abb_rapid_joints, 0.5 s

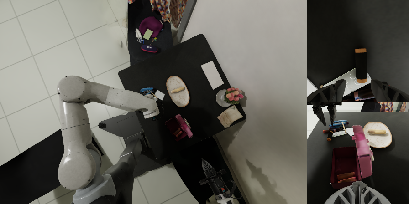R joints -52 -53 65 -80 14 16 84, 455 -98 206, 0 87 -50, 100 0 0, 0. L joints 7 -12 14 -115 0 32 -67, 320 304 84, 1 0 -100, -99 10 -1, 30. Camera 316 275 940, 4 6 -100, 91 -42 1
T_ROB_R: MoveAbsJ [-52.1,-52.9,65.0,-79.6,14.2,16.5,84.2], vmax, fine, tool0;
T_ROB_R: g_MoveTo 0.0;
T_ROB_L: MoveAbsJ [7.0,-11.7,14.3,-115.2,-0.1,31.6,-66.6], vmax, fine, tool0;
T_ROB_L: g_MoveTo 29.9;

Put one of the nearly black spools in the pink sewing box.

T_ROB_L: MoveAbsJ [7.2,-10.9,14.3,-114.5,-0.8,31.9,-66.8], vmax, fine, tool0;
T_ROB_L: g_MoveTo 31.1;
